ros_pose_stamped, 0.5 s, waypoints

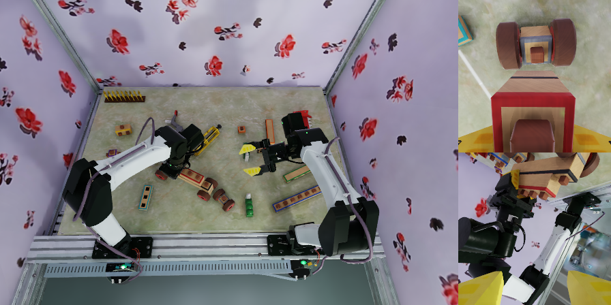R 220 -115 236, -6 92 -38, -86 -24 -44, 48. L 259 130 99, 14 20 -97, 88 -48 3, 31. Camera -121 -44 912, 48 -3 -88, -2 -100 2
right_pose: {position: {x: 0.2202, y: -0.1154, z: 0.2363}, orientation: {x: -0.728, y: 0.402, z: 0.297, w: 0.468}}
right_gripper: {position: 0.0479}
left_pose: {position: {x: 0.2587, y: 0.1300, z: 0.0988}, orientation: {x: -0.852, y: -0.509, z: -0.112, w: 0.048}}
left_gripper: {position: 0.0313}

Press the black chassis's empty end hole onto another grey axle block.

right_pose: {position: {x: 0.2202, y: -0.1154, z: 0.2365}, orientation: {x: -0.728, y: 0.402, z: 0.297, w: 0.468}}
left_pose: {position: {x: 0.2587, y: 0.1269, z: 0.0780}, orientation: {x: -0.851, y: -0.510, z: -0.109, w: 0.060}}
left_gripper: {position: 0.0000}
